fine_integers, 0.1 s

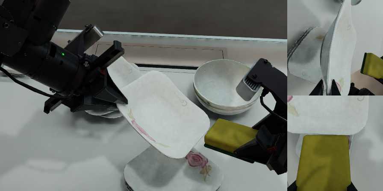R 266 -164 200, 19 57 -80, 85 -51 -17, 47. L 317 40 219, 17 -68 -71, 7 -71 70, 9. Camera -25 -28 609, 67 5 -74, 8 -100 0
26601,-16446,20034,-23127,-12307,-6336,4704,31652,4046,21870,23653,1697,1691,908

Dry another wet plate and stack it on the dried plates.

27639,-16775,20983,-22165,-12758,-8758,238,31913,4497,23880,22918,2407,2015,0
